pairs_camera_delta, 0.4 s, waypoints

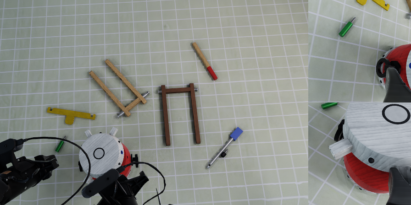R -98 184 944, -27 -33 90, 82 -57 4, 12. L -254 142 921, 30 -19 94, 87 -34 -35, 24. Camera 1074, 0 -37 -93

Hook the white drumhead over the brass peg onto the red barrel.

R: position x=+0 y=+4 z=+5 rotation rx=+0.4 ry=+0.5 rz=-1.3 grip=-12 | L: position x=-5 y=+2 z=+3 rotation rx=+1.4 ry=-1.8 rz=+2.3 grip=+1
